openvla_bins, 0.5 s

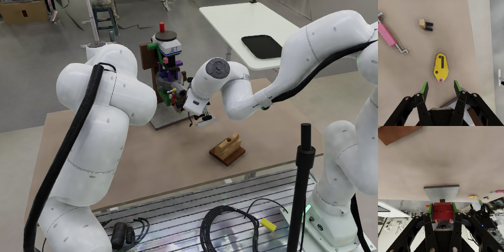R -12 -70 1100, -28 29 92, -88 30 -37, 55. L -348 -67 1240, -3 67 74, 1 -74 67, 74. Camera 834, 0 -75 -66

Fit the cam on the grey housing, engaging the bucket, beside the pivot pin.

128 128 128 128 128 128 44 118 134 137 114 114 108 216
